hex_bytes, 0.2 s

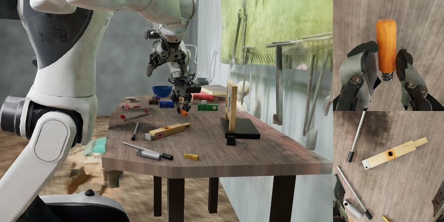R -5 110 979, -14 82 55, 93 -8 35, 115. L 73 308 1254, 8 97 -25, -95 -1 -32, 20. Camera 336, 0 24 97, 100 0 0

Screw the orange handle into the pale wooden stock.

86E83E8457907FF4763B193A91170076899A84FFFF
